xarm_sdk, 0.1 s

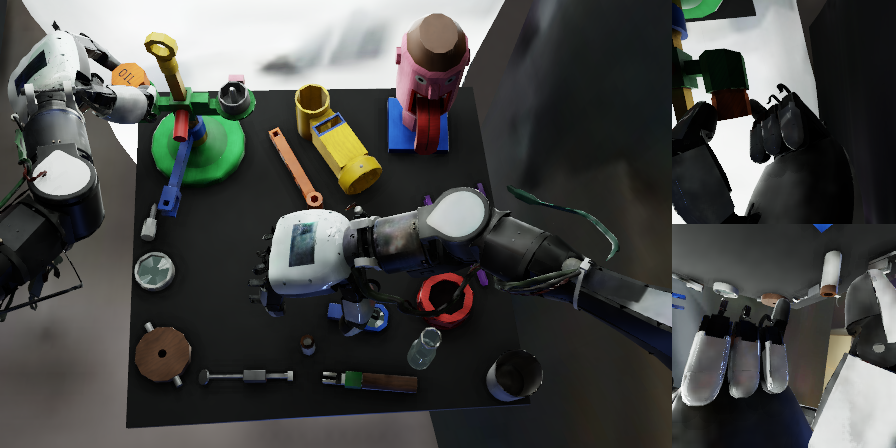R 356 15 61, -68 19 -71, -27 -96 0, 64, tips 40 111 64, 43 21 71, 24 70 -1, 38 69 -17, 50 68 -32. L 619 225 162, 59 -62 -52, 72 69 0, 38, tips 22 -99 77, 22 -33 78, 20 -72 15, 37 -71 4, 53 -69 -8. Camera 150 -3 854, 37 -2 -93, -3 -100 0
right.set_servo_cartesian([355.7, 14.9, 60.9, 179.9, 44.7, -15.7])
right.set_gripper_position(576)
right.move_thumb(39.7, 110.5, 64.0)
right.move_index(42.5, 21.4, 70.9)
right.move_middle(23.7, 69.5, -0.9)
right.move_ring(38.0, 69.5, -16.5)
right.move_little(49.8, 67.9, -31.9)
left.set_servo_cartesian([619.2, 224.7, 162.3, -179.7, 58.4, 134.0])
left.set_gripper_position(331)
left.move_thumb(21.8, -99.0, 77.0)
left.move_index(21.7, -33.2, 78.5)
left.move_middle(20.2, -72.3, 15.2)
left.move_ring(37.0, -70.7, 3.6)
left.move_little(53.2, -68.6, -7.9)

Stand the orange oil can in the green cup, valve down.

right.set_gripper_position(633)
right.move_thumb(39.8, 109.9, 63.9)
right.move_index(42.6, 21.9, 70.8)
left.set_servo_cartesian([618.8, 223.5, 162.5, -179.7, 58.4, 134.0])
left.set_gripper_position(427)
left.move_thumb(21.8, -100.0, 77.2)
left.move_index(21.7, -32.4, 78.6)
